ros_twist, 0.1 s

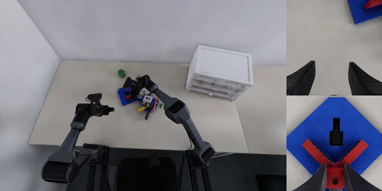R 405 113 66, 13 36 -92, 94 -35 0, 22. L 222 266 168, 34 -9 -94, 7 -99 12, 42. Camera -93 13 992, 46 2 -89, 3 -100 -1

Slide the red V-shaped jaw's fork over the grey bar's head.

right_twist: {linear: {x: 0.000, y: 0.000, z: 0.000}, angular: {x: 0.00, y: 0.00, z: 0.00}}
right_gripper: {position: 0.010}
left_twist: {linear: {x: -0.014, y: 0.014, z: -0.003}, angular: {x: 0.17, y: -0.03, z: -0.23}}
left_gripper: {position: 0.042}
